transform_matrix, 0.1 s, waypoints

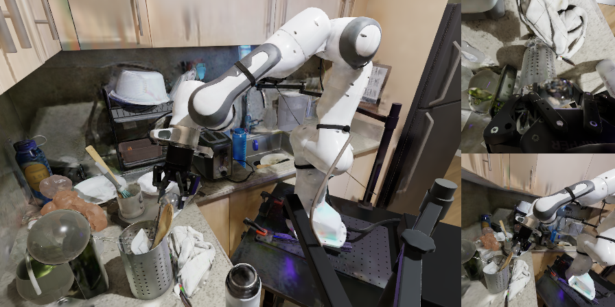R 326 374 384, -3 48 -88, -100 -8 -1, 61. Camera -67 775 818, 40 -79 -46, -89 -45 0
matrix: 0.078 -0.996 -0.034 0.326 -0.873 -0.084 0.480 0.374 -0.481 -0.008 -0.877 0.384; gripper: 0.061

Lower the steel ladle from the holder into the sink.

matrix: 0.062 -0.998 -0.033 0.325 -0.881 -0.070 0.469 0.334 -0.470 0.000 -0.883 0.462; gripper: 0.022
